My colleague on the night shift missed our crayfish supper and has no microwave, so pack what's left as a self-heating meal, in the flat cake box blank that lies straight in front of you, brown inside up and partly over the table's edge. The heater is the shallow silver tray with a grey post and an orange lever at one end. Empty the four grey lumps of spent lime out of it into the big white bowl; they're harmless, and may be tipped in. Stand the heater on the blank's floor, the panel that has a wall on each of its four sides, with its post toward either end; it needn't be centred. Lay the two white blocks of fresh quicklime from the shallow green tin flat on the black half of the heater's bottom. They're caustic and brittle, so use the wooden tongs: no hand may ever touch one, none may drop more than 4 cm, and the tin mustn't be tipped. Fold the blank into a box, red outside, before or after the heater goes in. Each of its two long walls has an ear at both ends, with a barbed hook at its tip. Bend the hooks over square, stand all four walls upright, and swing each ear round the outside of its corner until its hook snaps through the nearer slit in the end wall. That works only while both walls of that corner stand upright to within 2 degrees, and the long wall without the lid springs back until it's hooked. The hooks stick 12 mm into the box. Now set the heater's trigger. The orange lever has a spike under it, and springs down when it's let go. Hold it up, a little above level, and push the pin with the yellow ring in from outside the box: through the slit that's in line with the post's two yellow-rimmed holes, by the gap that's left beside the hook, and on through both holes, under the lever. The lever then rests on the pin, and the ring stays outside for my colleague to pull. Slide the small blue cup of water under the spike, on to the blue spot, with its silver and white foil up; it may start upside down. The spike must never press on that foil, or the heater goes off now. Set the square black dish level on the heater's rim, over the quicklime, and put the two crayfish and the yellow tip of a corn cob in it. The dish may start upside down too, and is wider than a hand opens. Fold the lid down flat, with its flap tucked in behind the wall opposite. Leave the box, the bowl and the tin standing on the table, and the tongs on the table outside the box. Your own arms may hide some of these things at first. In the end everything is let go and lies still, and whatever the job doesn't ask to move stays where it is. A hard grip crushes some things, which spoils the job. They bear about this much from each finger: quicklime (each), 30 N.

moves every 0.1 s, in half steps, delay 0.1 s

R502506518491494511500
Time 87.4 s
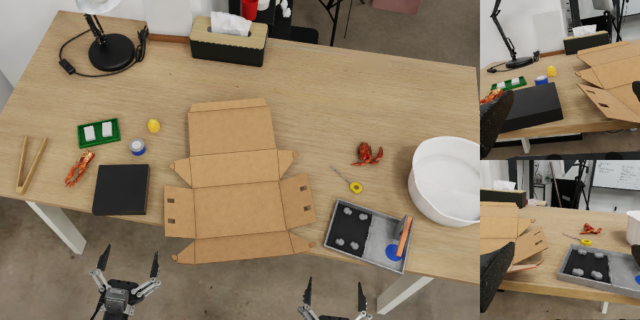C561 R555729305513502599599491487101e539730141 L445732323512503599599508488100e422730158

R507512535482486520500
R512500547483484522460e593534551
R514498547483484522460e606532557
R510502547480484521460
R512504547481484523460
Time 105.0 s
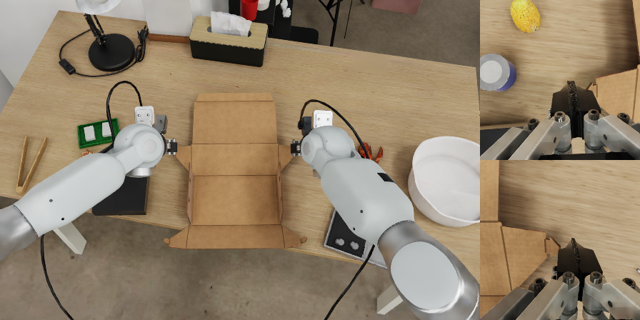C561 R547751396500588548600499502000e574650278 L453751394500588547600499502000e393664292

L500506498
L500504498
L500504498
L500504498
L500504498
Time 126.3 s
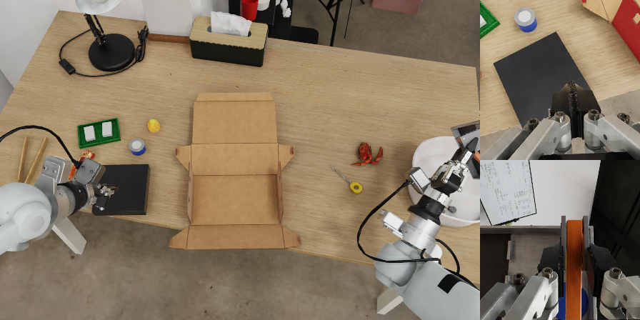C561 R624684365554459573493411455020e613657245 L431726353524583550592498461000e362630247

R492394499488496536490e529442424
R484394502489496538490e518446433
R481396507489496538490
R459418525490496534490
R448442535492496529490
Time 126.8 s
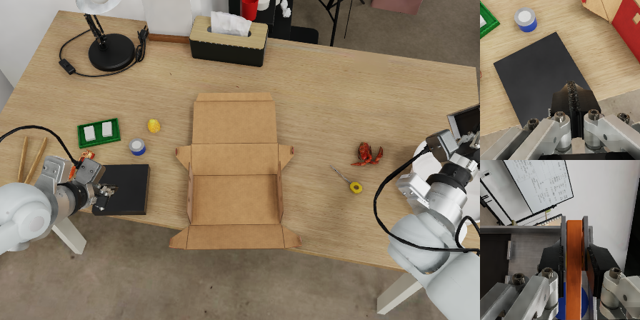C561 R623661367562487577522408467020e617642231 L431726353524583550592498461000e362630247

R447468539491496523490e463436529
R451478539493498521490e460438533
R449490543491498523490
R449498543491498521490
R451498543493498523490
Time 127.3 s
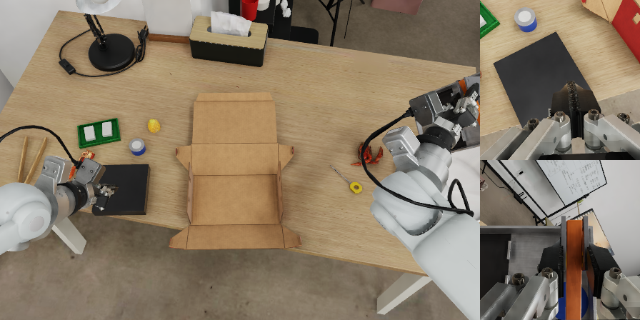C561 R610656376561509579544413476020e609629238 L431726353524583550592498461000e362630247

R447506545491498525490
R451506543491498523490e450460537
R449508541493500523490e450462535
R451510541493500525490
R453516538491498523490
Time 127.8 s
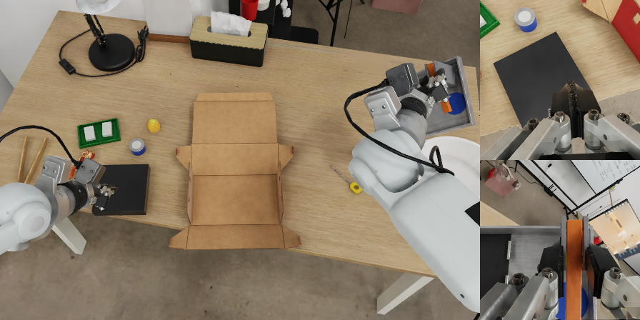C561 R597658386556528578562423483020e598621247 L431726353524583550592498461000e362630247

R450520533491498523490e455478530
R441524530489500526490e451474528
R447518527491500521490
R450522522493500523490
R444536517491498527490e466488518
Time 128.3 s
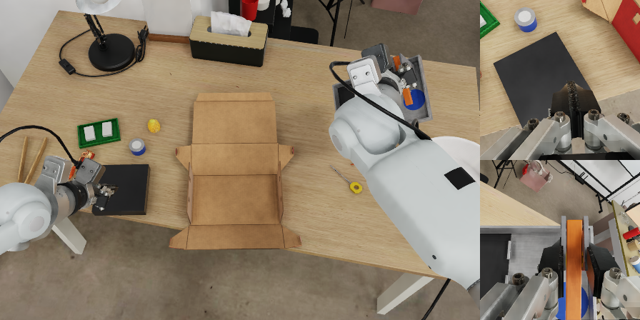C561 R584663394548546575577437490020e588618254 L431726353524583550592498461000e362630247

R439536514491498525490e462482515
R446528507491498523490
R448532503491500525490
R448536503491500523490
R441540497491498523490e473486508
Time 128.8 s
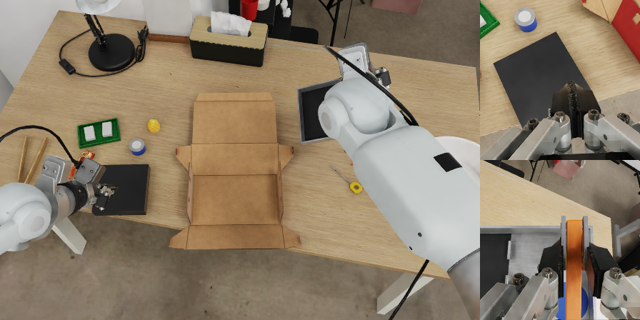C561 R569672395535562570589455495020e582616258 L431726353524583550592498461000e362630247

R440542492489498528490e474482503
R453534492491498523490
R456534489491500523490
R449544482489500528490e496500502
R447542483491498525490e496498501
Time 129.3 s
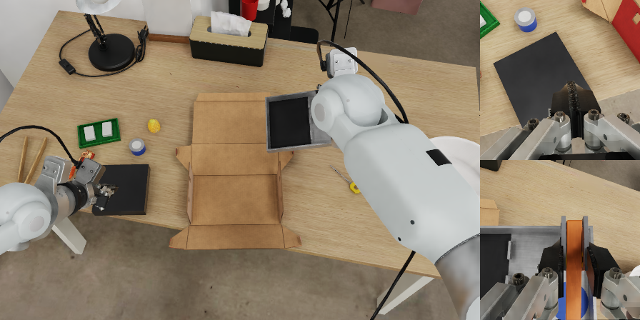C561 R556682393519574564597476500020e579616259 L431726353524583550592498461000e362630247

R453542480491498523490
R448546474489498526490
R448546474489498526490
R446546475494498517490
R446548475499498508490
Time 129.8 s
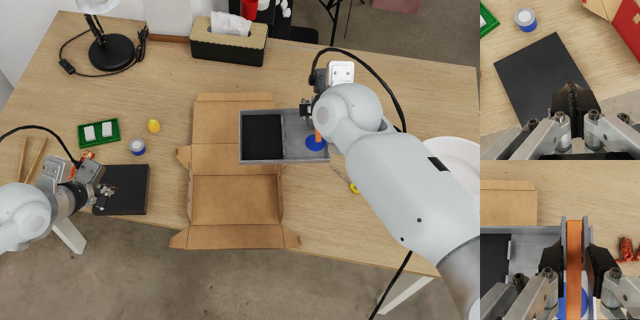C561 R545692387503581558600496501020e580617260 L431726353524583550592498461000e362630247

R439554467
R455540476
R455540478e507522511
R451546476e510530515
R439560467497498504490
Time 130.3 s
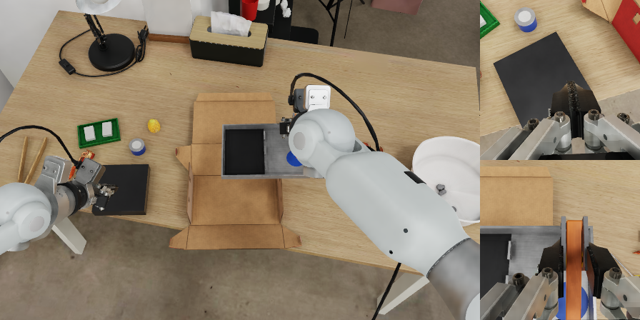C561 R535702382502581559600497501020e581620261 L431726353524583550592498461000e362630247

R455544476
R459542481
R457550479e509540521
R446566471e509554525
R459550477497498504490
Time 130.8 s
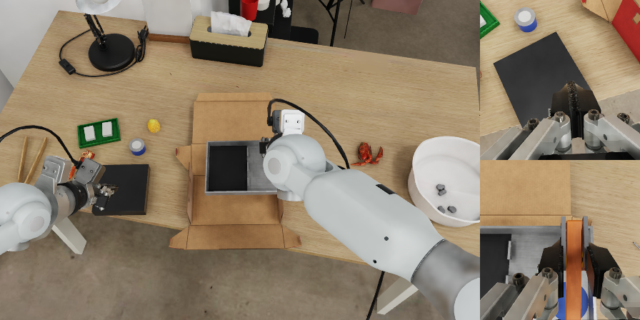C561 R525713377502581558600497502020e581626265 L431726353524583550592498461000e362630247

R474552487
R483562494
R484578488e513562521
R488562487e516558516
R489548491
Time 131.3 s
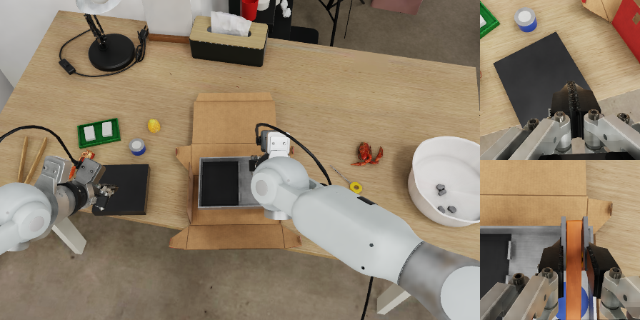C561 R521727375501582558600497502020e582636270 L431726353524583550592498461000e362630247

R488538498
R492538497
R496532497e507528505
R498526498e509528505
R494522497
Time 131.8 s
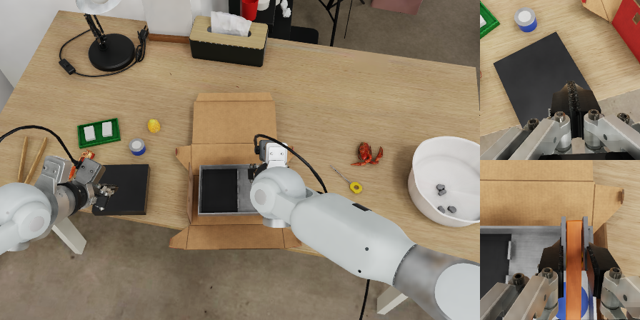C561 R520735374501582558600497503020e583643272 L431726353524583550592498461000e362630247

R494518499
R496516501
R494518499
R494518497
R496514497
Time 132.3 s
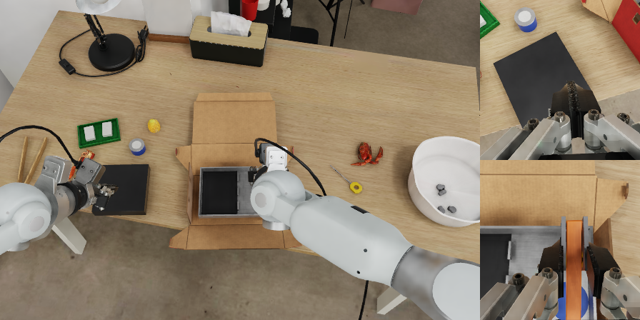C561 R520739374501582558600498502020e584645272 L431726353524583550592498461000e362630247

R496508499
R496506499
R496506499
R496506499
R496506499
R496504499
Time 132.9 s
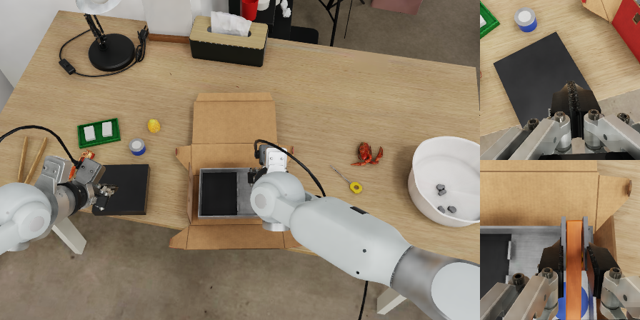C561 R520740374500582557600498503020e583646272 L431726353524583550592498461000e362630247

hold
hold
hold
hold
R500514500
R498524500500500502490
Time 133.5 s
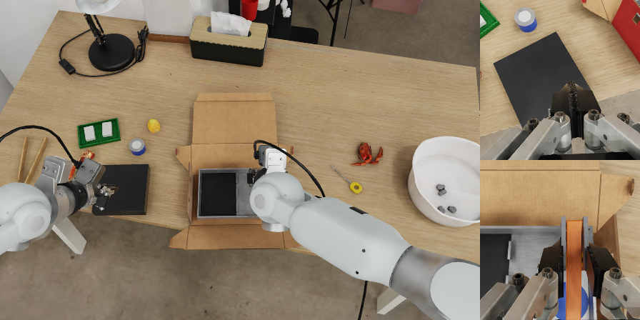C561 R519740374500582557600499502020e583646273 L431726353524583550592498461000e362630247

R498528498
R500520500
R500514500
R500514500
R498512500
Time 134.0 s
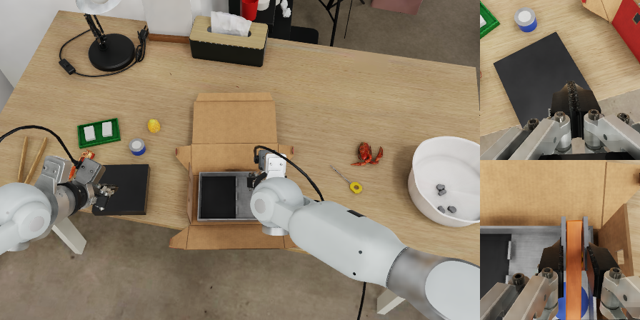C561 R519745374499582557600500502020e583649273 L431726353524583550592498461000e362630247

R500514500
R500512502
R500512500
R500508500e504514499
R500508498e506512499
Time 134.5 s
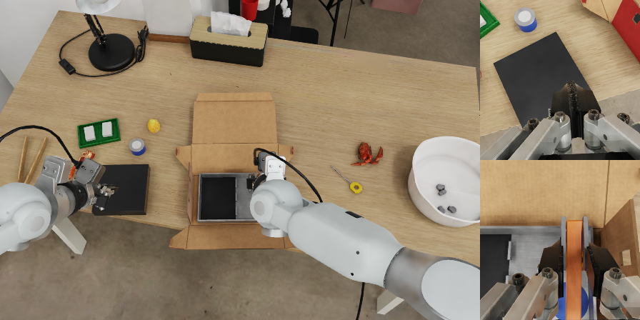C561 R519748375499582558600500502020e583650274 L431726353524583550592498461000e362630247

R501508496
R501508496
R501508496
R501508494
R501508494
R501506496
R501508496 L511510525498500486500
R501510496 L525520551498500470500
R501510496 L510522545499498478500
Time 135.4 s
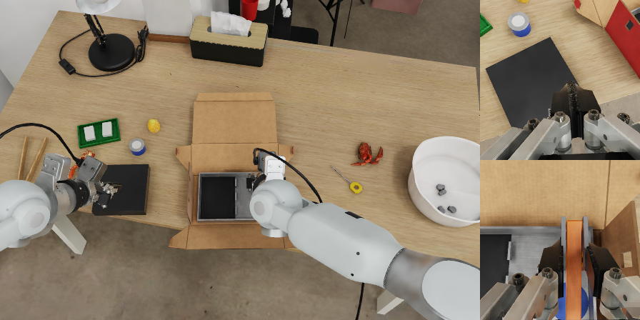C561 R519748375499581558600500502020e583651274 L434727356530581550591490460000e362631249

R501510496 L508524543497498478540
R501510494 L525522555498502468540e520514548
R501510494 L508522547499498478540e517512540
R501510494 L506528546497498478529
R501510496 L525522553498500468517
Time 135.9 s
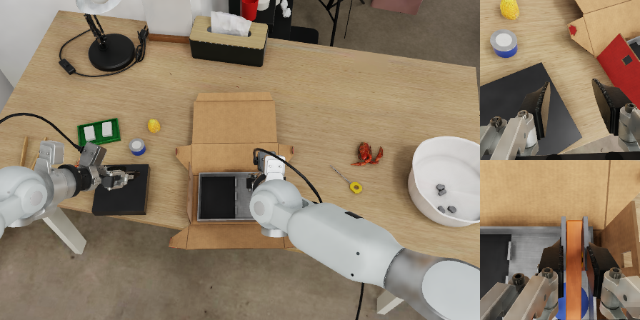C561 R519748375499581558600500503020e583652274 L439732367549573549586469460043e366635258

R501510496 L508524545497498478508
R501510494 L508526545497498478500
R501510494 L525522555498500468500
R501510494 L512526543497498478500
R501510494 L510530543497498480500e519554540
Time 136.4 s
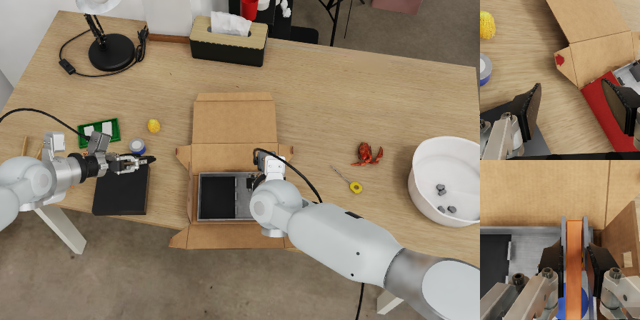C561 R519748375499581558600500503020e583652274 L445736379566559547575447461055e371644270

R501510494 L527522555498500470500e529570551
R501510496 L518526542497498476500
R501510496 L517530540497498478500
R501510494 L532524548498500468500
R501510494 L527528535497500478500
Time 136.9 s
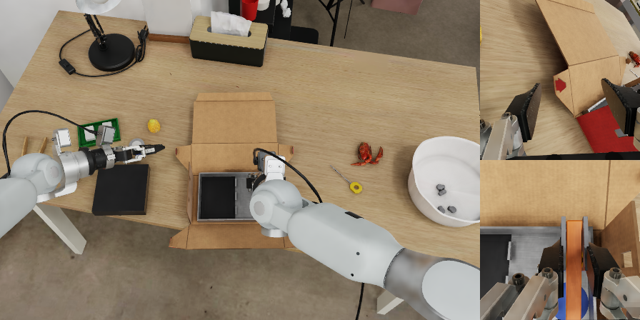C561 R519748375499581558600500503020e583652274 L452740390578542546560430462055e378657280

R501510494 L521532525498498482500
R501510494 L532516526499498476500
R501510494 L541524521497500476500
R501510494 L520518514498500486500
R501510496 L512512515499498492500
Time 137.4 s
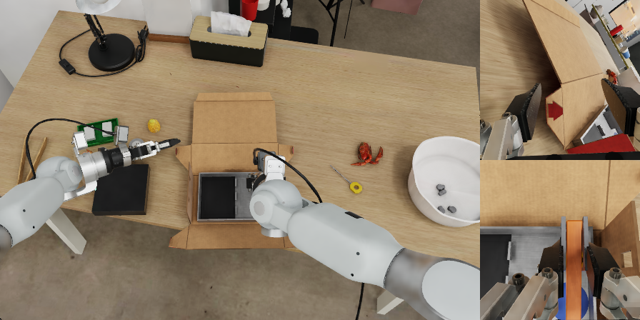C561 R519748375499581558600500503020e583652274 L461745396585527545545419463055e388672288

R501510496 L514504514499498492500
R501510494 L523506509499500492500e514538502
R501510494 L517508508499500492500e510536501
R501510494 L509504511499498492500
R501510494 L509504509499500494500
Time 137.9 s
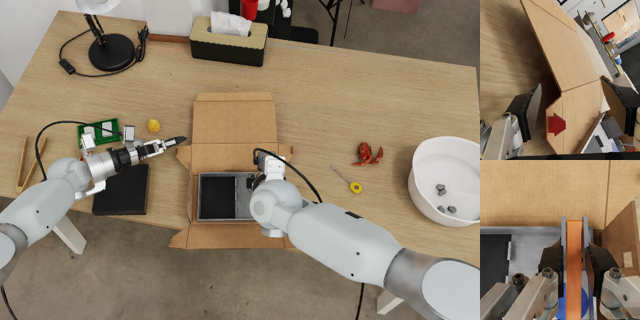C561 R519748375499581558600500503020e583652274 L465746398586521546540416464055e392679290

R501510494 L511504507499500494500
R501510494 L511506507499500494500
R501510494 L509506505
R501510496 L502502504
R501510496
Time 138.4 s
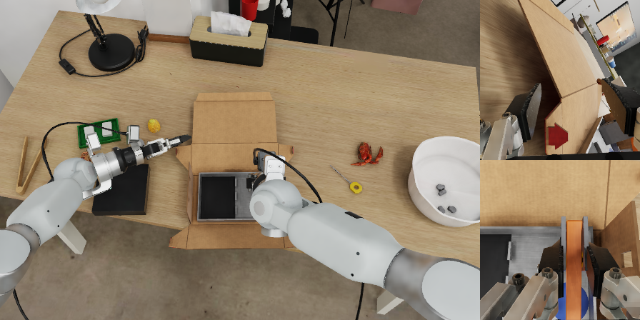C561 R519748375499581558600500503020e583652274 L468747400587518545536414464055e396683291

R501510494
R501510494
R501510494
R501510494
R501510494
R501510494
R501510496
R501510496
R501510494 L511504509
R501510494 L524508517
R501510494 L550512526
R501510494 L562514530
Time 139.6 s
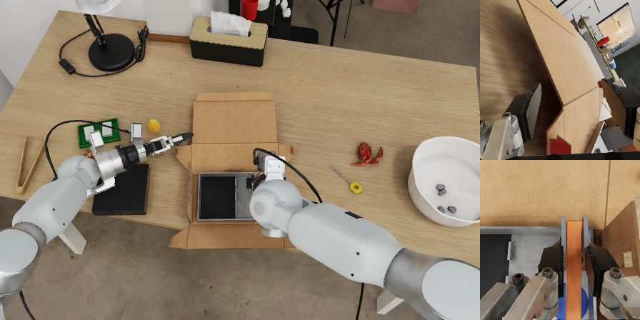C561 R519748375499581558600500503020e583652274 L471747403587518545536414464055e399685292

R501510494 L541510521e535530506
R501510494 L510478499504504498500e496504497
R501510494 L490444485505508491500
R501510494 L496432470505514491500
R501510494 L503430463505516491500
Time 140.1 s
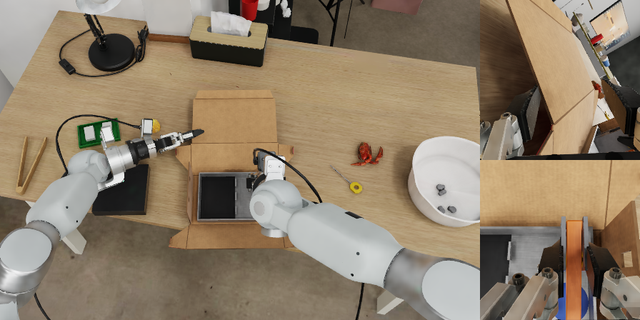C561 R519748375499581558600500502020e583652274 L477743402590515541532414461055e403687293

R501510494 L502438451505518489500
R501510494 L501444447504520487500
R501510494 L504466467503512492500
R501510494 L502476471503510494500
R501510494 L503474463503512494500
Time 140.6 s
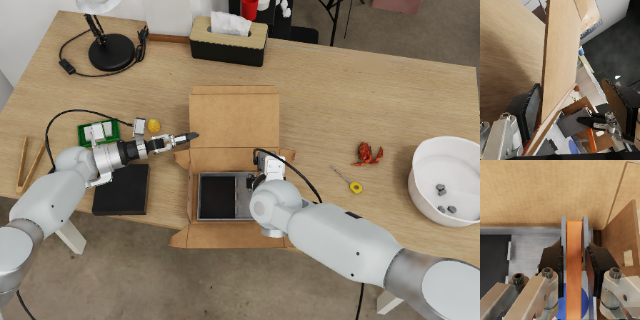C561 R519748375499581558600500502020e583652274 L476732392595506529520413455056e398682292

R501510494 L503476463503512494500
R501510494 L505480473501510496500
R501510494 L503484477501508496500
R501510494 L503484479501506496500
R501510494 L504486481501506496500
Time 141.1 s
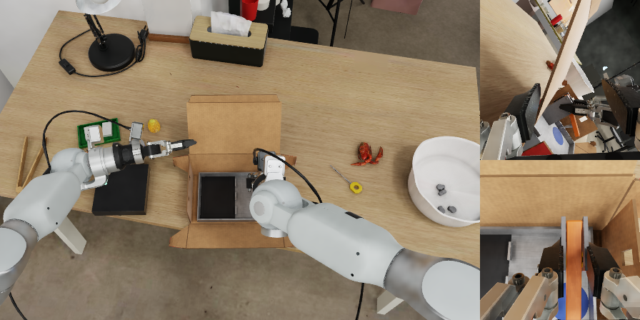C561 R519748375499581558600500502020e583652274 L476729385598503522513413453056e396681291

R501510494 L504488487
R501510494 L505490489e489504493
R501510494 L504490485e485502492
R501510494 L504488483499502494500
R501510494 L506490483
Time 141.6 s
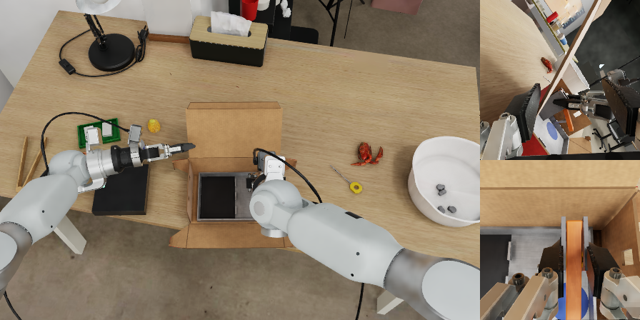C561 R519748375499581558600500502020e583652274 L475728382598502520511413452056e393681290

R501510494 L507492489
R501510494 L507494495
R503510494 L506494497
R503510494 L506494497
R501510494 L506494497
